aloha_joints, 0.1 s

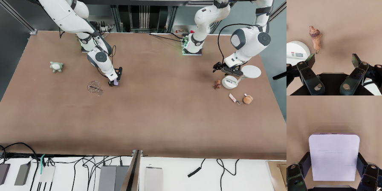R joints 11 21 21 -137 -22 156 -31, 399 -243 12, 0 -1 -100, 99 -13 0, 75. L joints 19 -15 -5 -155 -2 140 36, 381 624 156, 0 0 -100, -36 -93 0, 85. Camera 840 25 933, -32 0 -95, -2 100 1
[0.337, -0.266, -0.091, -2.699, -0.038, 2.440, 0.635, 1.00, 0.190, 0.372, 0.366, -2.395, -0.388, 2.726, -0.533, 0.89]

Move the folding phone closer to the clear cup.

[0.337, -0.266, -0.091, -2.699, -0.038, 2.440, 0.635, 1.00, 0.197, 0.391, 0.359, -2.374, -0.395, 2.730, -0.535, 0.41]
